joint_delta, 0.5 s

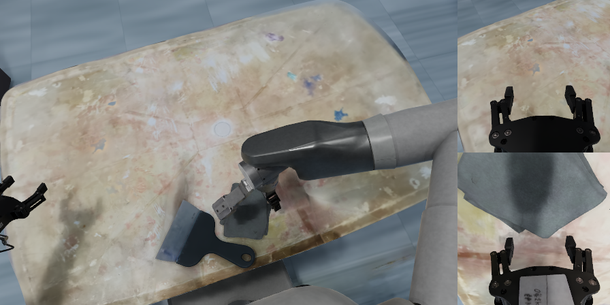R joints 88 41 -113 -116 10 61 60, 312 -163 36, 2 -13 -99, 97 23 -1, 69. L joints 21 49 -29 -111 -39 34 -41, 446 349 209, 79 -46 -41, -50 -86 0, 69. Camera 127 3 820, 38 -13 -91, -32 -95 0

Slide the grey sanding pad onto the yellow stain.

R604681517471584294543501 L500500500500500500500501
